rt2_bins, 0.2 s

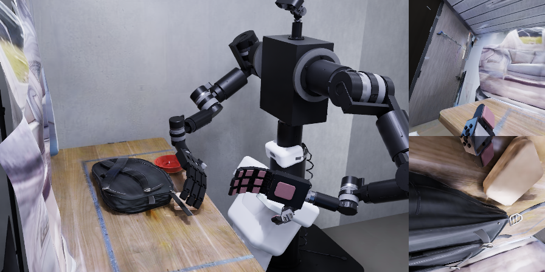R 527 44 25, -31 50 -81, 75 65 12, 117, tips -36 85 166, 69 210 227, 66 238 202, 66 258 170. L 357 487 151, 79 1 -61, -61 -1 -79, 122, tips -34 -91 164, 69 -223 214, 64 -250 188, 62 -267 155. Camera 1022 1682 915, -32 -88 -34, -94 34 0

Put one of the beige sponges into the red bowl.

0 129 130 132 128 128 128 28 128 128 128 101 119 121 100 118 122 101 118 123 128 128 128 128 128 128 0 128 128 128 128 128 128 128 128 128 128 128 128
